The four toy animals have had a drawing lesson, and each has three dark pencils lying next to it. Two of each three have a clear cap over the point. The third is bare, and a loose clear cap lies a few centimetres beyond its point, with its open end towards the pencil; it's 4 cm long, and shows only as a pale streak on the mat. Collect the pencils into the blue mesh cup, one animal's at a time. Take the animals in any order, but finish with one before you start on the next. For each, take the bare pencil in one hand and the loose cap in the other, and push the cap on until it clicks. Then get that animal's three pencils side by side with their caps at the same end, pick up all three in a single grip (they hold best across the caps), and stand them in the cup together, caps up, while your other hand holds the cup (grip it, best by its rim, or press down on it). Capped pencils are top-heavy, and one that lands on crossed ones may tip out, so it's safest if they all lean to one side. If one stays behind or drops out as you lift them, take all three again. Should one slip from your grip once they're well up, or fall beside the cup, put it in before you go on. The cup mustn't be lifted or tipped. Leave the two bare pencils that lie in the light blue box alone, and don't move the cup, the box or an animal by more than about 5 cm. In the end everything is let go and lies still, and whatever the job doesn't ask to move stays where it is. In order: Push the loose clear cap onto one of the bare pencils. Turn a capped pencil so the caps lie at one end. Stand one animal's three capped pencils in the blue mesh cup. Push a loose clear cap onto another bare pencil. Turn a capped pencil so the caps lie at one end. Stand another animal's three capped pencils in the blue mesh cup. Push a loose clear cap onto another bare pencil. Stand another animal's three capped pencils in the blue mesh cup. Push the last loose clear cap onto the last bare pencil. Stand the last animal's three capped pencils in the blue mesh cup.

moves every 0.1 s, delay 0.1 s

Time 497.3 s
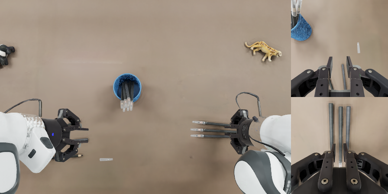C583 R566713250483599502494501400019e598581154 L457688249549587494496496400031e402582146

R445494504498501485500 L512505582494513479500
R454504506498501488500 L527505578495512478500
R463513509498501491500 L537503575496512478500
R478518510497501494500 L549502571497511478500
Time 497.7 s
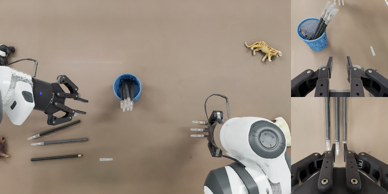C583 R549710249496600502494502400019e596582156 L459686269566573483482494402031e405587171

R488519510498501496500 L558501568498511477500
R496514509498502496500 L564502559498509478500
R498508509500502497500 L564503553498509479500
R499503508501501497500 L555511538499506485500
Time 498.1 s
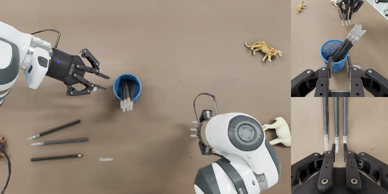C583 R545714249498600499494499400019e595583162 L473685284578558476473497404031e408598190

R500501508501501497500 L545516526499504490500
R500500508501501497500 L531517515499502494500
R501501507501501497500 L522514509499500497500
R500501506 L513509507
